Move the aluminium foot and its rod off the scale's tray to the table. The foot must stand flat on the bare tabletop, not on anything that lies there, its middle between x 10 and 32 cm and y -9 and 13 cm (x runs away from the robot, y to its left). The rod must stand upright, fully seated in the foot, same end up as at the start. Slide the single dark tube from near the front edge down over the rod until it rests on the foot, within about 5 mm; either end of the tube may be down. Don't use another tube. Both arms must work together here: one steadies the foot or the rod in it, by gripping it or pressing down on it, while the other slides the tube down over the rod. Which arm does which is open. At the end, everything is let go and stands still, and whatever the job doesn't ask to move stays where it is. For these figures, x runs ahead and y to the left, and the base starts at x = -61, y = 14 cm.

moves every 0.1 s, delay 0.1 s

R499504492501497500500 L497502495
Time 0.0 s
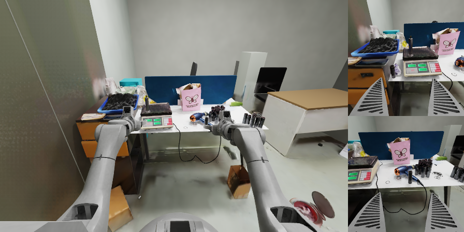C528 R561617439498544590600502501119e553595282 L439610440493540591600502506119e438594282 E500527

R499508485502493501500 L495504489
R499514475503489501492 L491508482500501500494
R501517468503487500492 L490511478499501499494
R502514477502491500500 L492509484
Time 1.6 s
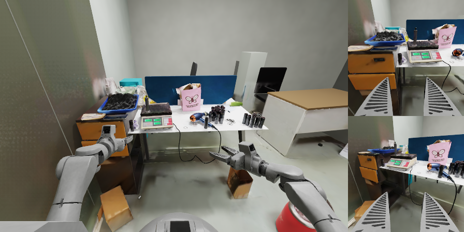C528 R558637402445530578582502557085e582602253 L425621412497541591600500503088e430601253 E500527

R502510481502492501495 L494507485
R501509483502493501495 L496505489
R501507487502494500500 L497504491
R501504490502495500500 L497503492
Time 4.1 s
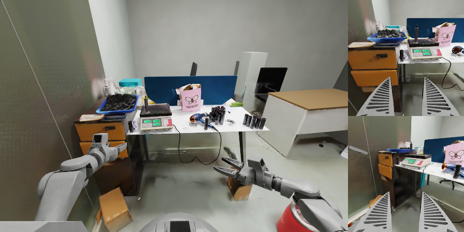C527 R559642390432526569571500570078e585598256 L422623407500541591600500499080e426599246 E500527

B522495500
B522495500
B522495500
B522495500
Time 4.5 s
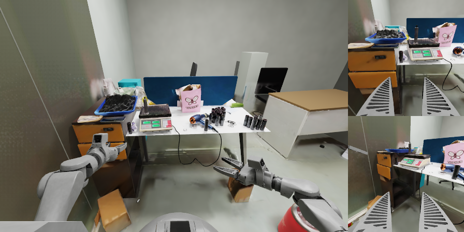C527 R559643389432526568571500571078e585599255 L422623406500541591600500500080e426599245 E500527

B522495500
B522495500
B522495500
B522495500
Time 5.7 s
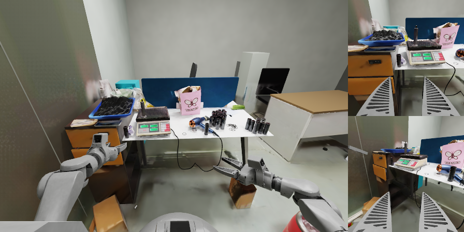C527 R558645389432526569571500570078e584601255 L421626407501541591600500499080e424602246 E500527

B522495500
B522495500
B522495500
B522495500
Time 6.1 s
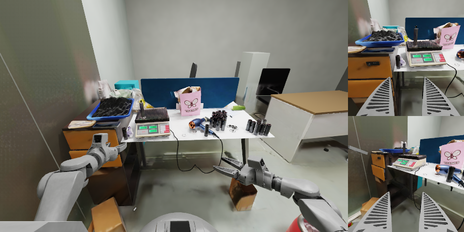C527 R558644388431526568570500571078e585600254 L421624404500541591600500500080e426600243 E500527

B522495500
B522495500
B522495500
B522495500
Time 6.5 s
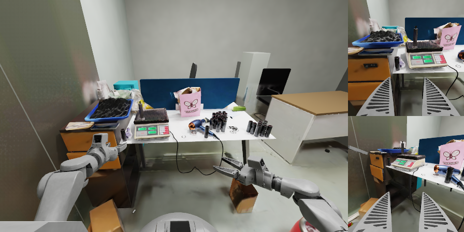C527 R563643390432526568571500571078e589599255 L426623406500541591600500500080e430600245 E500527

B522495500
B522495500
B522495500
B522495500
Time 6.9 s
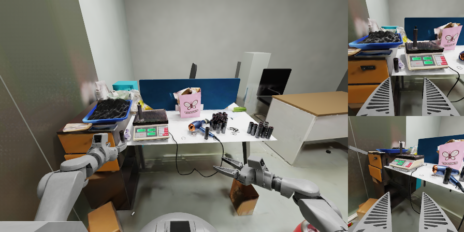C528 R560639391434526570573500569078e583595256 L423619411502541591600500497080e423596250 E500527

B522495500
B522495500
B522495500
B522495500
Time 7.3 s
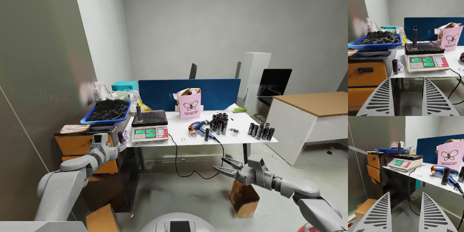C528 R561647392431526568570500571078e588603258 L424628409500541591600500500080e429604248 E500527

B522495500
B522495500
B521495500
B521495500
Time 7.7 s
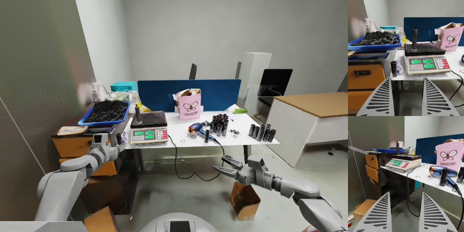C527 R558642390432526568571500571078e584599256 L421623407500541591600500500080e425599246 E500527

B521495500
B522495500
B522495500
B522495500
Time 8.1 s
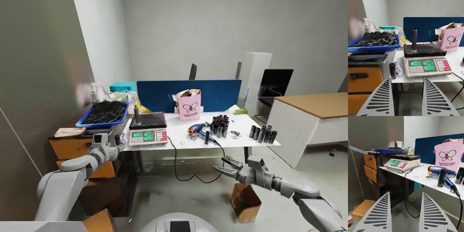C528 R561648388433526569572500570078e586604253 L425628406501541591600500499080e427605245 E500527

B522495500
B522495500
B522495500
B522495500
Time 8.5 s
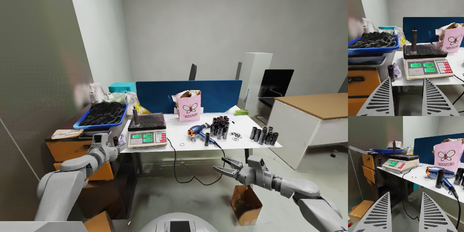C528 R558645387431526568570500571078e585601252 L421626403500541591600500500080e426602242 E500527

B522495500
B522495500
B522495500
B522495500
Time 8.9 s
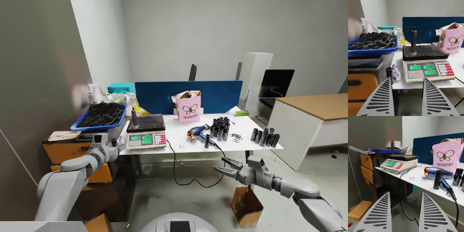C526 R557642390433526569572500570078e582599255 L420623408501541591600500499080e423599247 E500527

B522495500
B522495500
B522495500
B522495500
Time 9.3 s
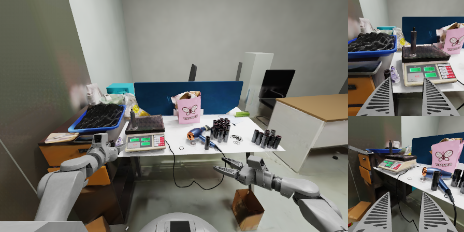C528 R559644391431526568570500571078e586600256 L422624407500541591600500500080e427600246 E500527

B522495500
B522495500
B522495500
B522495500
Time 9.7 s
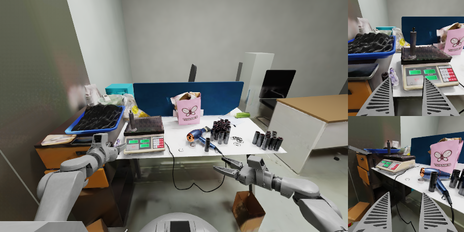C527 R559644390431526568570500571078e586601256 L422625406499541591600500501080e427601245 E500527

B522495500
B522495500
B522495500
B522495500
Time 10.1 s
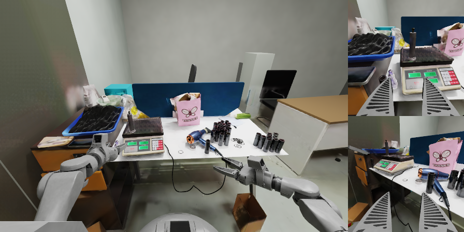C527 R560644393431526567570500572078e589600259 L423624408499541591600500501080e430601247 E500527

B522495500
B522495500
B521495500
B521495500
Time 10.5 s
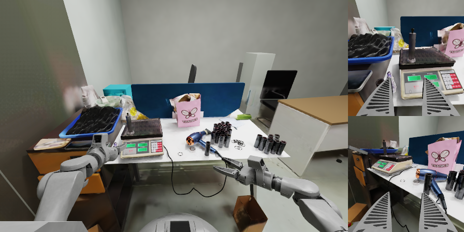C527 R556648393431526568570500571078e583604259 L419629409499541591600500501080e424605248 E500527

B521495500
B522495500
B522495500
B522495500
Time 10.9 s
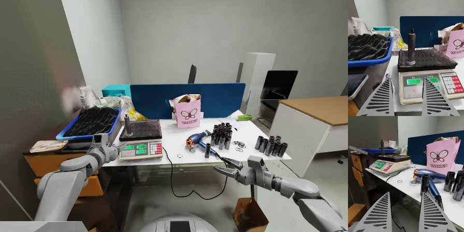C527 R559641389431526568570500571078e587598255 L422622405499541591600500501080e428598244 E500527

B522495500
B522495500
B522495500
B522495500
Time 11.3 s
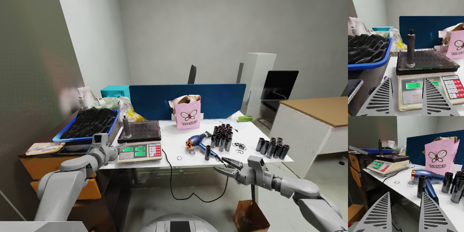C527 R559643392431526568570500571078e586600258 L422624408499541591600500501080e427600247 E500527

B522495500
B522495500
B522495500
B522495500
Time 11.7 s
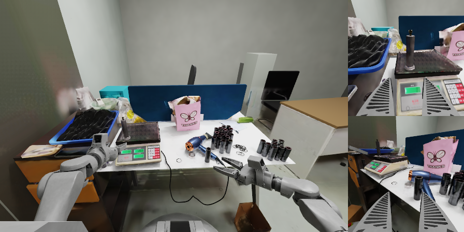C528 R557645388432526568571500571078e584601254 L420625404500541591600500500080e425602243 E500527

B522495500
B522495500
B522495500
B522495500
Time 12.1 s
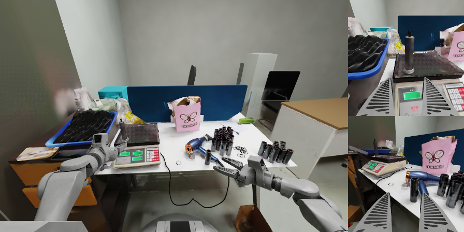C527 R558639387432526568571500571078e584595253 L421619404500541591600500500080e425595243 E500527

B522495500
B522495500
B522495500
B522495500
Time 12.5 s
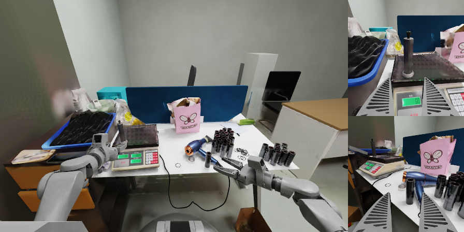C527 R560641393431526568570500571078e587597259 L422622409499541591600500501080e428598248 E500527

B517496500
B512497500
B507498500
hold
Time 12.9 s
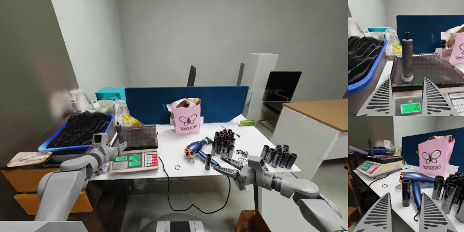C527 R559640391432526568571500571078e585597256 L422621408500541591600500500080e426597247 E500527

hold
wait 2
R495503505500499501494 L500502508
R490506511500499501494 L500505517
R485506516500499500493 L500505524500500500492
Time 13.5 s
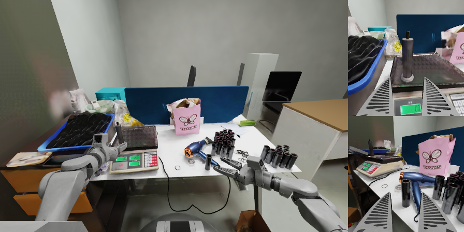C527 R558641392431525568570501571073e585596258 L422622409500541591600500500080e426597248 E500527

R484507518 L499504526501500500492
R491504513 L499501517
R492502511 L499501512
R490504512 L500503512
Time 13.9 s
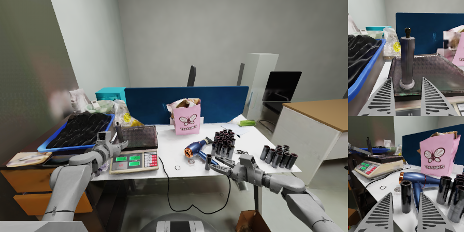C527 R553644397431525567570501572068e582596264 L422624417501541591600499500072e426596255 E500527

R493503509 L500502509
R495501508500500500492 L499501507500499501494
R494502507500500500492 L499502507500499501494
R494502508 L500502507
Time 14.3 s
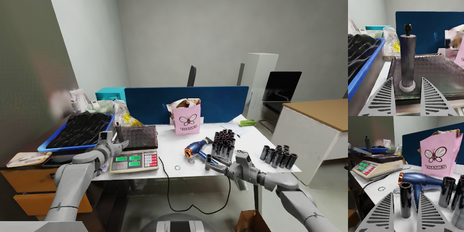C527 R549645400430525567570502572059e580596268 L422626420500541591600500500066e426596257 E500527

R496501506 L500501505
R496501505 L500501505
R496502505 L500501506
R495502505 L500501506
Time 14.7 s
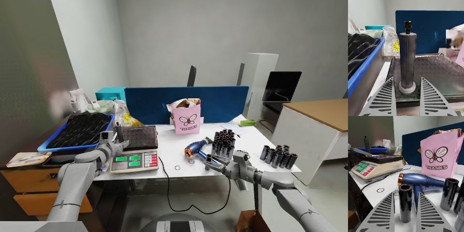C527 R547645402430525567570502572059e579596270 L422627421500541591600500500066e426596259 E500527

R496501505 L500501506
R497501504 L500501504
R499501502 L500499502
hold
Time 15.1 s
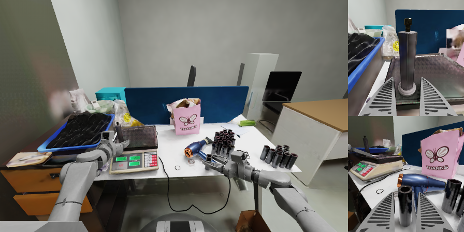C527 R546645404430525567570502572059e578596271 L422627423500541591600500500066e426596260 E500527

hold
hold
hold
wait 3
R500501499500500500461 L500499501500500500460
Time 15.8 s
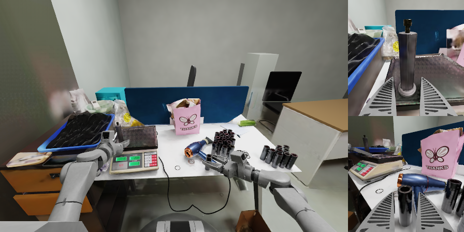C527 R546645404431525567570501572059e578596271 L422627423500540591600500500066e426596261 E500527

R501501499500500500461 L499498502500500500460
R501501499500500500480 L499499501500500500479
R501501499500500500487 L500500500500500500490
R501501499500500500487 L500500500500500500490
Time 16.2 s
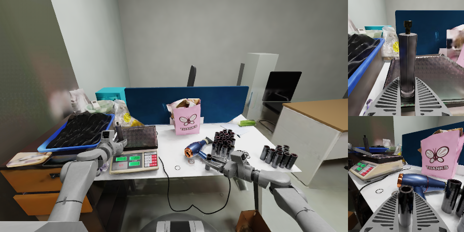C527 R546645404431525567570501572035e578596271 L422627423500540591600500500036e426596261 E500527

R501501499500500500487 L500500500500500500490
R500495499 L500490500
R500489499 L500479500
R501481500 L511475501501502500490
